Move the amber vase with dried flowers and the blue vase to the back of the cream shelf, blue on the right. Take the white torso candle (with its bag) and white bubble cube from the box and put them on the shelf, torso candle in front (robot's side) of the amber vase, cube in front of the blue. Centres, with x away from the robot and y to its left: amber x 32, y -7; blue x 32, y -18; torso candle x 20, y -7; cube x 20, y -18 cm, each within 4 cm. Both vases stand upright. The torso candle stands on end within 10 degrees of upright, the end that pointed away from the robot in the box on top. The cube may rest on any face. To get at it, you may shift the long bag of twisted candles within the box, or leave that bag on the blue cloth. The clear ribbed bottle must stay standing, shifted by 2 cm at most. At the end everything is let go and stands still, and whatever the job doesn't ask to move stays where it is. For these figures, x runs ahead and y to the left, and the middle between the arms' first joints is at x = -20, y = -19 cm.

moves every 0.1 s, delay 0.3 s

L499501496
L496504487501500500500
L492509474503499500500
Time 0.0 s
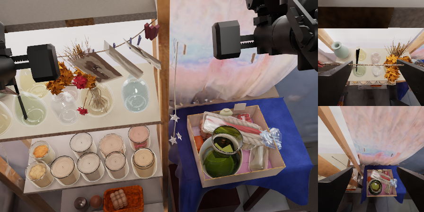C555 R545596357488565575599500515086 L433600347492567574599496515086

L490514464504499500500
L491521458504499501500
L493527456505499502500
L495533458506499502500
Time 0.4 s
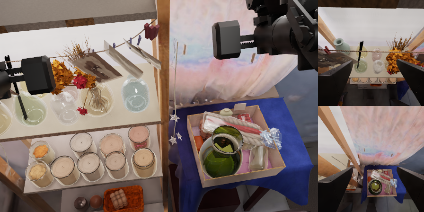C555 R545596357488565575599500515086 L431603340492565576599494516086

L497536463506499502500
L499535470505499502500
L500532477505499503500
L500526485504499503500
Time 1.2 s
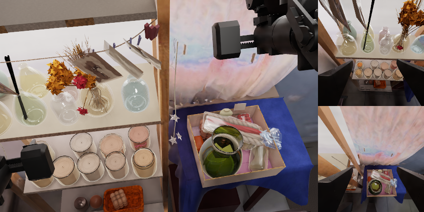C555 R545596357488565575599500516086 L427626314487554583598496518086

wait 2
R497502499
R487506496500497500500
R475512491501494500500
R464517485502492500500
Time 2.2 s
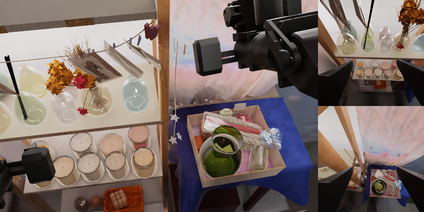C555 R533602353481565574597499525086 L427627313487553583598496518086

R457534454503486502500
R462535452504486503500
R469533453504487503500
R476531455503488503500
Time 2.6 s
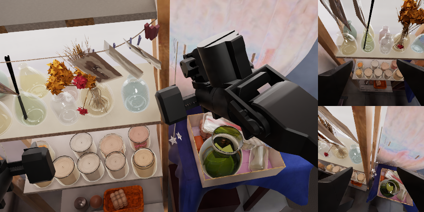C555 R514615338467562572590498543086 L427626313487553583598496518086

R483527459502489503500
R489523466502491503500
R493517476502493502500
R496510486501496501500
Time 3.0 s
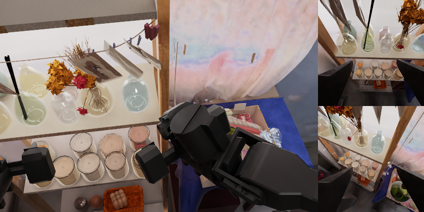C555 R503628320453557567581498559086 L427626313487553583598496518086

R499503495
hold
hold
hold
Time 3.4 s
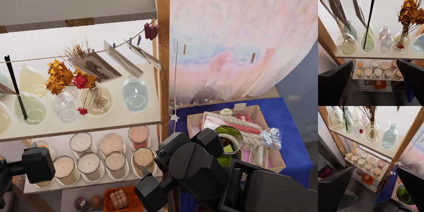C555 R500634312446555564576499565086 L427626313487553583598496518086

hold
R498499501
R493495505501499499500
R486489511502499498500
R479484517503498497500
R472483523504498496500
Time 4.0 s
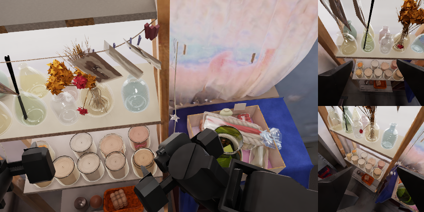C555 R500634312446554564576499565086 L427626313487553583598496518086

R467483529505497495500
R463487533505497495500
R462491538505497494500
R461496542505497494500
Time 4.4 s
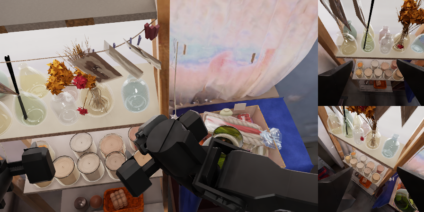C555 R491628320447555565574492567086 L427626313487553583598496518086

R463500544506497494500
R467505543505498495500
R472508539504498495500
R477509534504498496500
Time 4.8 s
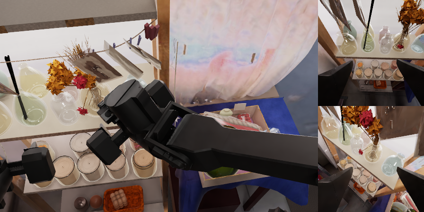C555 R476626336449555566570482569086 L427626313487553583598496518086

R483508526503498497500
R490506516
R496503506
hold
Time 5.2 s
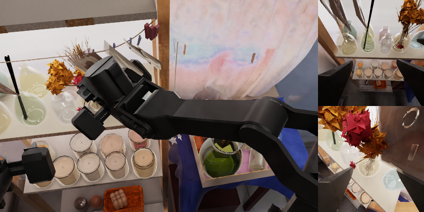C555 R466630351450554568567474570086 L427626313487553583598496518086

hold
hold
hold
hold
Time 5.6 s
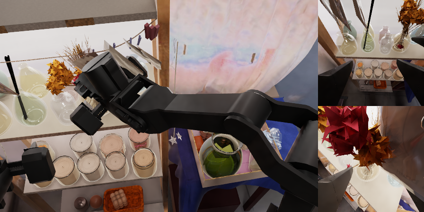C555 R464631354450554568566473570086 L427626313487553583598496518086

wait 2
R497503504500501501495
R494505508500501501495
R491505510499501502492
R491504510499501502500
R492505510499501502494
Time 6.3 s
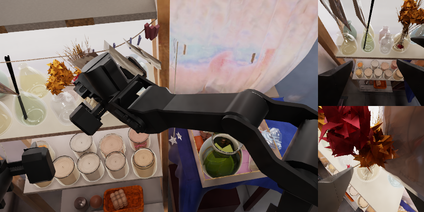C555 R464632354450554568566473570080 L427626313487553583598496518086

R492504509
R495503506
R495502506500501501500
R495503506
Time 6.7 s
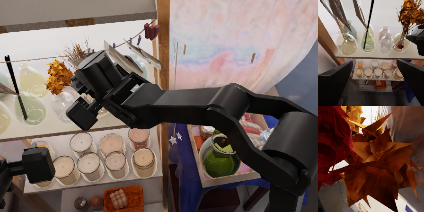C555 R460634358450554568568475569072 L427626313487553583598496518086

R495503507
R495503506
R495502506
R495501506
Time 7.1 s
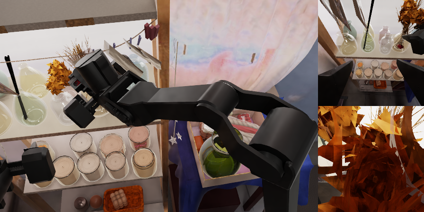C555 R459636361450554568568476569072 L427626313487553583598496518086

R496502505
R497501503
R498500502
R498501503
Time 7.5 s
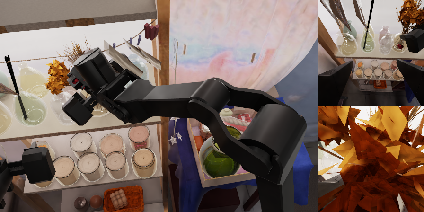C555 R457637363451554568569476569072 L427626313487553583598496518086

R497501503
R498500503
R498500502
R499499501500500501460
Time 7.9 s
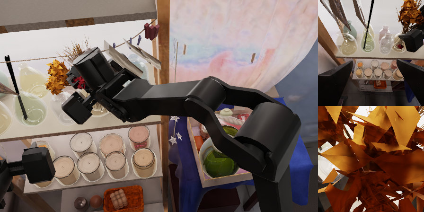C555 R456638364450554568569476569072 L427626313487553583598496518086

R500499500500500501460
R500499500500500500467
R500499500500500500473
R500499500500500500473
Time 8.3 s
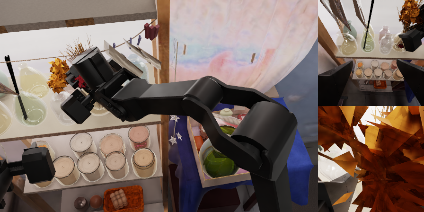C555 R455638365450554568568477569055 L427626313487553583598496518086

R500500500500500500473
R500492500
R500486500
R500488500
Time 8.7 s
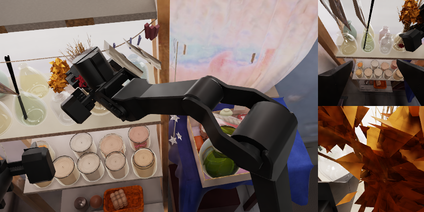C555 R455638365450554568568477569052 L427627313487553583598496518086

R500494500501500501477
R499497501501500501477
R500498501500500500477
R499496501
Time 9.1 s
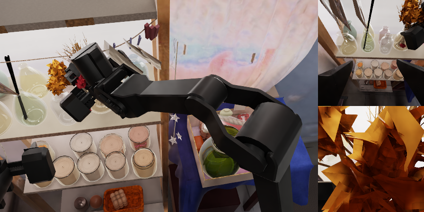C555 R456636365450555567568477569049 L427627313487553583598496518086

R500497501
R499498500
hold
hold
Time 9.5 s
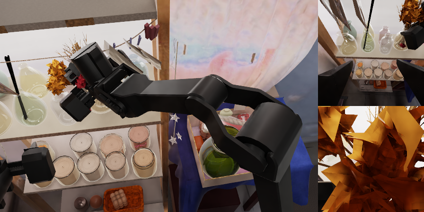C555 R456636365450555567568477569049 L427627313487553583598496518086

hold
R500500506501501501490
R499499512
R499499514501501501490
R499498514501502501490
R499499514501502501490
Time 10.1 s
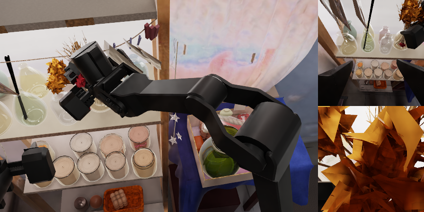C555 R455635366450554568569477569049 L427627313487553583598496518086

R498499513
R499500514501501501490
R498499514501502501490
R498500514
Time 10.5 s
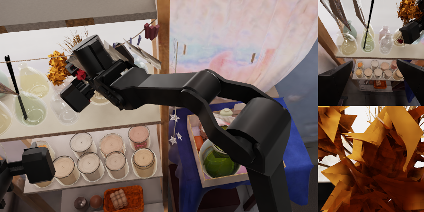C555 R455635372451552570571476567049 L427626313487553583598496518086

R498499513501501500490
R498499513501501500490
R498501513501502500490
R498499514
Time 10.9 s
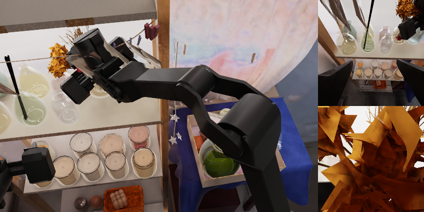C555 R454635377452551572572476565049 L427626313487553583598496518086

R498499514500502500490
R497499514
R497500514500502500490
R498502511
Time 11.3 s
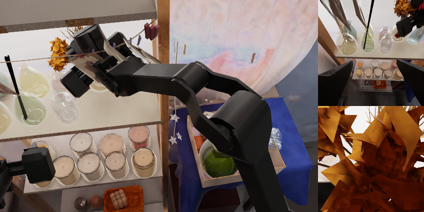C555 R454635383453550573573476563049 L427626313487553583598496518086

R498505508
R499506504
R500507502
R499506500
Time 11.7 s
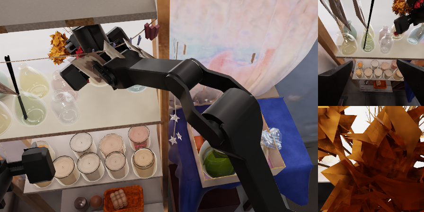C555 R453636387455550574575475562049 L427626313487553583598496518086

R499504499
R500504499499500500520
R500504500499500500520
R500503499499500500518
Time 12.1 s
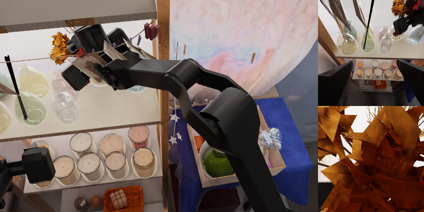C555 R453637389455549574575476561049 L427626313487553583598496518086

R500503499
R500503499
R500503499
hold
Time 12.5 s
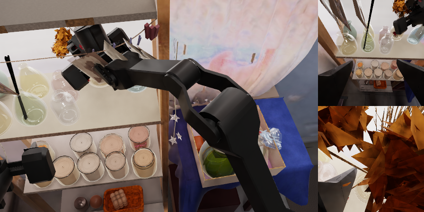C555 R453637389455549575575476561068 L427626313487553583598496518086

hold
R503495495505500502500
R506490489509500505500
R507487487512500507500
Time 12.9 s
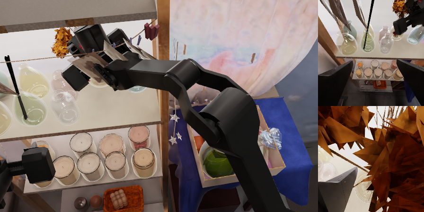C555 R453637389455550574575476561067 L427627313487553583598496518086

R507486488512500507500
R508486488512500507500
R509486488511500507500
R506492492507501504500
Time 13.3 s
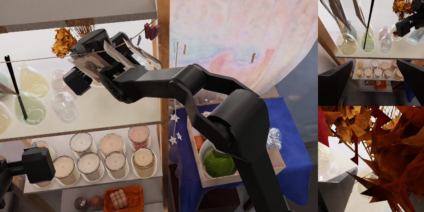C555 R455634385452537579577474559067 L427627313487553583598496518086

R502496497
hold
hold
hold
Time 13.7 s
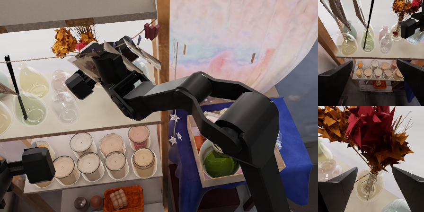C555 R457630381450524583579472555067 L427627313487553583598496518086

hold
R501498498499499501500
R502498489497499501500
R505497479495499500500
R507497467493498500500
R512497459491498500500
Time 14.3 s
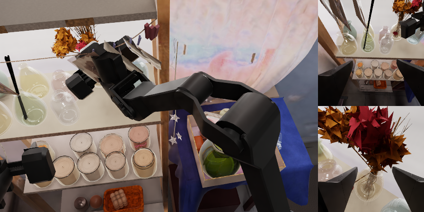C555 R457630380450524583579473555067 L427627313487553583598496518086

R517498451489498500500
R523501444488498500500
R530506441488498499500
R534511440488498499500
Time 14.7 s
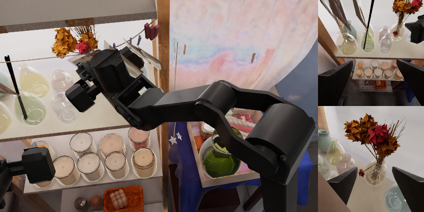C555 R461628366448532579577479560067 L427627313487553583598496518086

R538516441487499498500
R541520444487499498500
R543525448488500497500
R542527454490500497500
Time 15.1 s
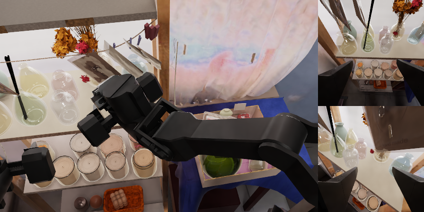C555 R471629345446543572576487564067 L427627313487553583598496518086

R539528459491500497500
R535527467492500497500
R529524474493501498500
R522518482495501498500
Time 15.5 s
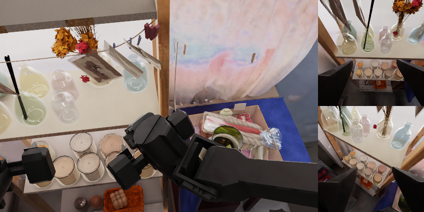C555 R489638322448557563575496566067 L427627313487553583598496518086

R513511490
R505505496
hold
hold
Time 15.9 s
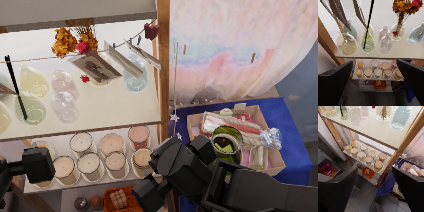C555 R500646312450564559576500565067 L427627313487553583598496518086

hold
hold
hold
hold
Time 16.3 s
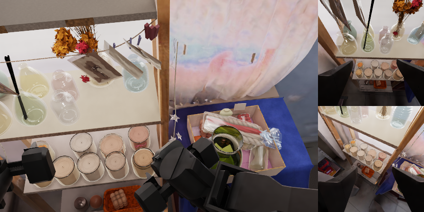C555 R501647311450564559576499565067 L427627313487553583598496518086

hold
R501500502
R504502506499502499500
R507505513499504498500
R511507520499506496500
R516509526498508495500
R521511530497510495500
R526513534496512494500
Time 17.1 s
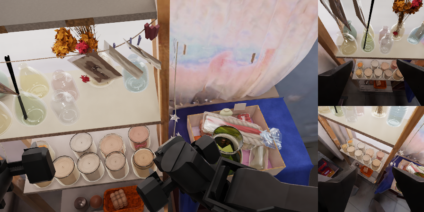C555 R503648315454566560579499562067 L427627313487553583598496518086

R532515536496513494500
R537516536495514494500
R544519535493514495500
R549520533493515496500
